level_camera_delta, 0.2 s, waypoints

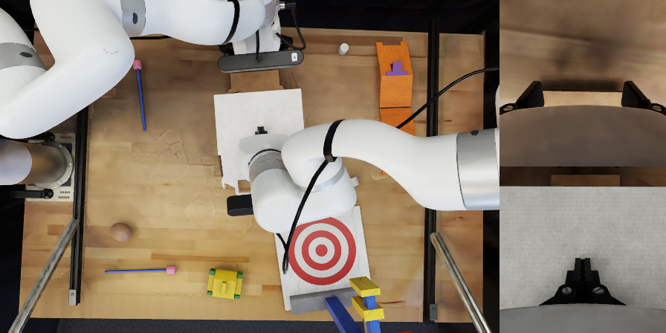R 27 738 94, -6 86 50, 100 2 9, 0. L 17 827 283, 2 96 -29, 100 1 9, 88. Camera 860, 0 100 3, 100 0 0

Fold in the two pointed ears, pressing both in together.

R504507501500500498500 L545498513498501498501
